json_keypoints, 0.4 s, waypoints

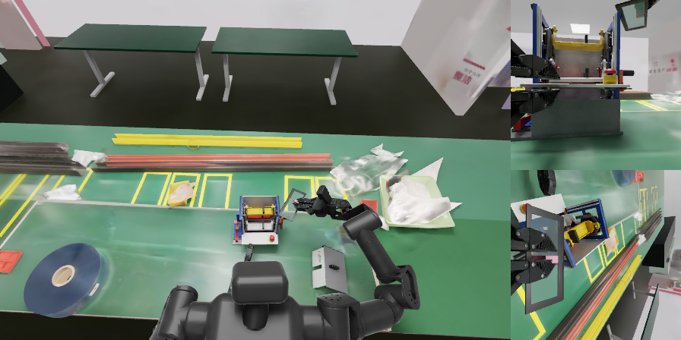R 522 -179 343, 42 73 -53, 89 -46 7, 12. L 384 34 118, 98 -20 -2, -2 0 -100, 18. Camera -105 0 1324, 64 2 -77, 4 -100 1
{"right": {"points": [471.5, -267.0, 407.1, 507.5, -171.5, 342.0, 536.0, -186.2, 344.1]}, "left": {"points": [266.9, 58.6, 120.1, 384.0, 34.1, 98.8, 384.8, 34.2, 136.7]}}

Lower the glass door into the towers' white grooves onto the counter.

{"right": {"points": [470.9, -247.6, 420.4, 506.8, -155.5, 351.6, 525.2, -163.0, 354.1]}, "left": {"points": [267.1, 59.0, 119.5, 384.0, 34.0, 97.5, 384.9, 34.1, 136.1]}}
